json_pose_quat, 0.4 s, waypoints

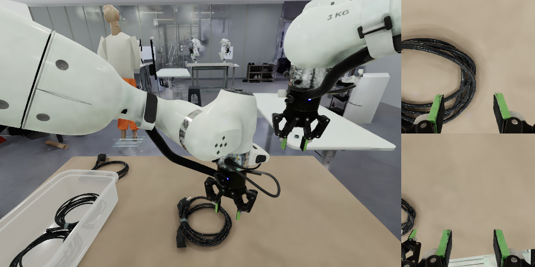R 492 -295 244, 0 -1 -100, -15 -99 1, 44. L 412 -109 73, -1 0 -100, -43 -90 0, 52. Camera 25 -32 507, 90 0 -43, 0 -100 0
{"right": {"position": [0.492, -0.295, 0.244], "rotation": [0.003, 0.997, -0.076, -0.001], "gripper": 0.044}, "left": {"position": [0.412, -0.109, 0.073], "rotation": [0.001, -0.976, 0.218, 0.003], "gripper": 0.052}}

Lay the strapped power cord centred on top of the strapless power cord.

{"right": {"rotation": [0.002, 0.997, -0.076, -0.001]}, "left": {"position": [0.408, -0.108, 0.015], "rotation": [0.003, -0.972, 0.233, 0.001], "gripper": 0.053}}
